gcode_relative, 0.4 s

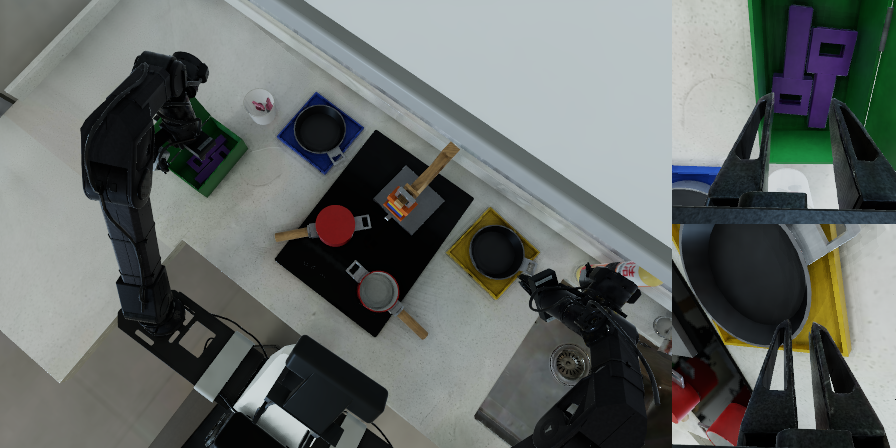R 478 -296 73, 24 38 -89, -43 -78 -45, 11. L 302 468 125, -19 2 -98, 6 100 0, 31. Camera 235 47 900, 14 9 -99, 56 -83 0

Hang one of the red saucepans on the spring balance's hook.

T1 G91 G1 X-19.7 Y20.9 Z6.5 A-1.9 B0.2 C4.4 S10.5
T2 G91 G1 X0.0 Y0.0 Z0.0 A0.0 B0.0 C0.0 S30.1
